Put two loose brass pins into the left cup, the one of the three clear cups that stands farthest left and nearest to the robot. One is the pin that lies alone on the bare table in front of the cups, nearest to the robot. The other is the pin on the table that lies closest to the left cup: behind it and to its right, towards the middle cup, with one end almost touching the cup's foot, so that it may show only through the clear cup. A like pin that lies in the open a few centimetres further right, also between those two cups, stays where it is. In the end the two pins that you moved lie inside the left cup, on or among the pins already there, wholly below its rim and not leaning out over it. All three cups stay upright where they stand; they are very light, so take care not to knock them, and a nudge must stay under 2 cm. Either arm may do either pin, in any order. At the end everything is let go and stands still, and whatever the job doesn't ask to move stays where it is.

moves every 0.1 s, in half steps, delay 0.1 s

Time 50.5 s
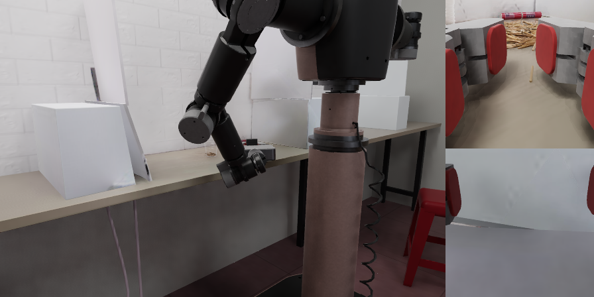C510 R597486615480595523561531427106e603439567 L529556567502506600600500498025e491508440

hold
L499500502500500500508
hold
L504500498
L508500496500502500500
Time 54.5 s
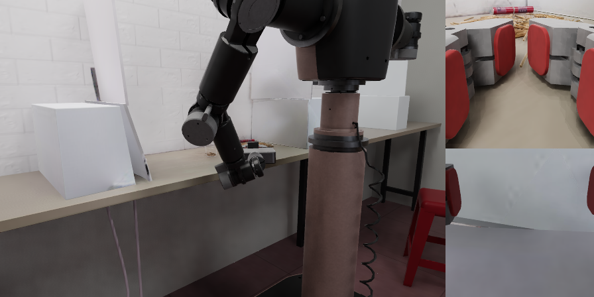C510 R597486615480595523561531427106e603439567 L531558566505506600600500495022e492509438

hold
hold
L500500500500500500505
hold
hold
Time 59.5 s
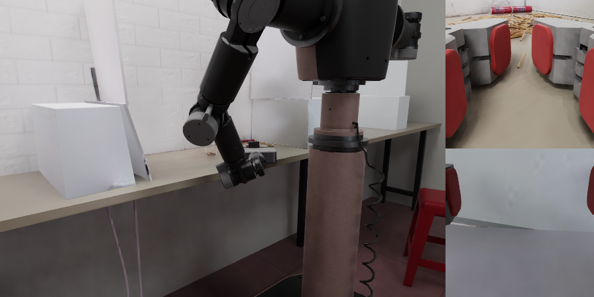C510 R597486615480595523561531427106e603439567 L532558567505506600600501495021e493509438

L502502501
L500504500
hold
hold
hold
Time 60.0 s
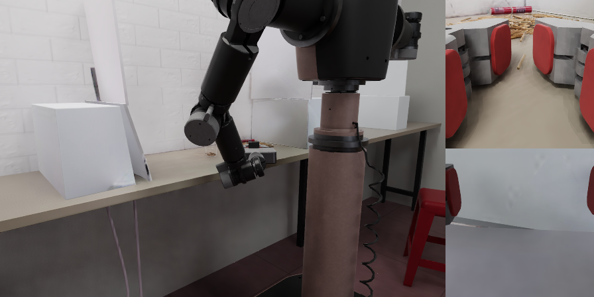C510 R597486615480595523561531427106e603439567 L532558567505506600600501495022e493509439

hold
hold
hold
hold
hold
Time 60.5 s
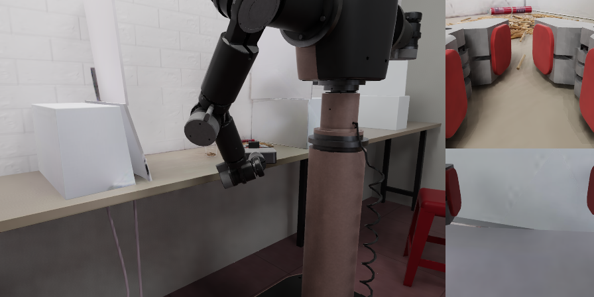C510 R597486615480595523561531427106e603439567 L532558567505506600600501495024e493509439

hold
hold
hold
hold
hold
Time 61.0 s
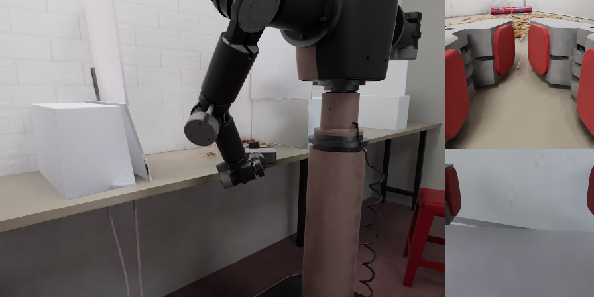C510 R597486615480595523561531427106e603439567 L532558567505506600600501495021e493509439

hold
hold
hold
L500500500500500500506
hold
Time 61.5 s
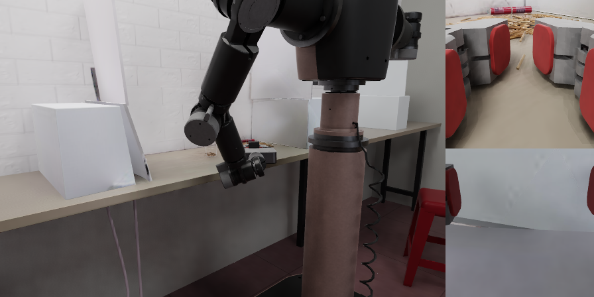C510 R597486615480595523561531427106e603439567 L532558567505506600600501495024e493509439

hold
hold
hold
hold
hold
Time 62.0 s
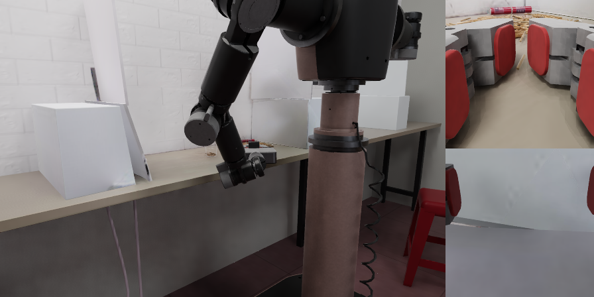C510 R597486615480595523561531427106e603439567 L532558567505506600600501495023e493509439

hold
hold
hold
hold
hold
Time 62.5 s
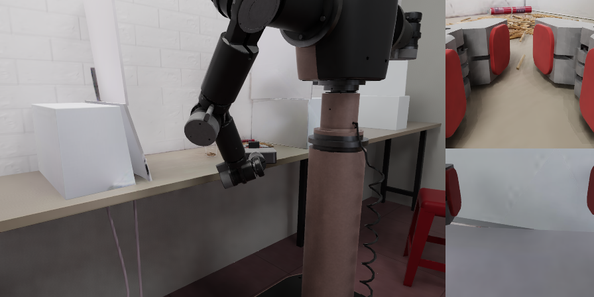C510 R597486615480595523561531427106e603439567 L532558567505506600600501495023e493509439

hold
L500500500500500500505
hold
hold
hold
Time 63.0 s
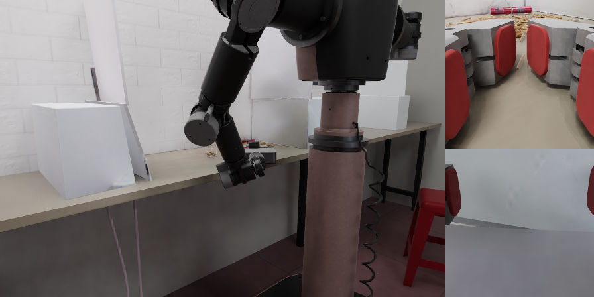C510 R597486615480595523561531427106e603439567 L532558567505506600600501495021e493509439

hold
hold
hold
hold
hold
